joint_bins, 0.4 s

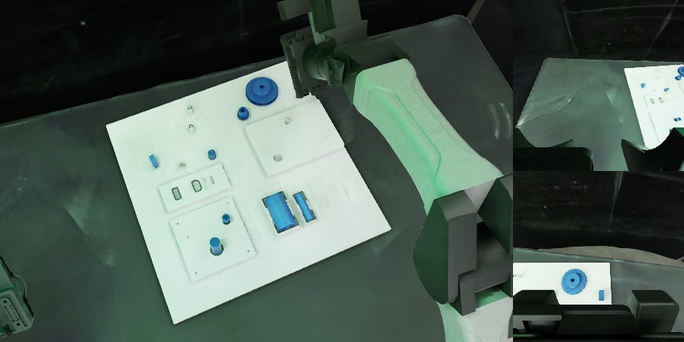R joints 1 134 121 -35 -3 -3, 588 -235 88, 67 6 -74, 9 -100 -1, 34. L joints 1 72 72 -41 0 0, 340 254 222, 76 1 -66, 1 -100 0, 73. Camera 157 -8 767, 40 -13 -91, -31 -95 0

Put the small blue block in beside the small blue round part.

127 134 128 130 127 127 118 128 128 128 128 128 128 252
